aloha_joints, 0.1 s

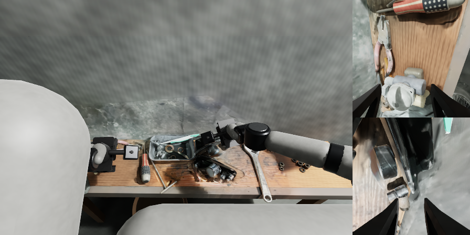R joints -26 46 -58 -109 -42 35 -45, 513 -125 93, 43 9 -90, 86 25 44, 30. L joints -35 86 -71 -129 -10 36 -18, 390 290 141, 42 1 -91, -91 -3 -42, 59. Torso joints 563. Base. Camera 64 60 671, 70 1 -71, 0 -100 -1
[-0.603, 1.493, -1.236, -2.256, -0.167, 0.624, -0.307, 0.66, -0.457, 0.802, -1.010, -1.911, -0.735, 0.613, -0.787, 0.34, 0.563, 0.000, 0.000, 0.000]

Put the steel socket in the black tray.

[-0.603, 1.493, -1.236, -2.256, -0.167, 0.624, -0.307, 0.67, -0.438, 0.875, -1.010, -1.918, -0.758, 0.561, -0.701, 0.34, 0.563, 0.000, 0.000, 0.000]
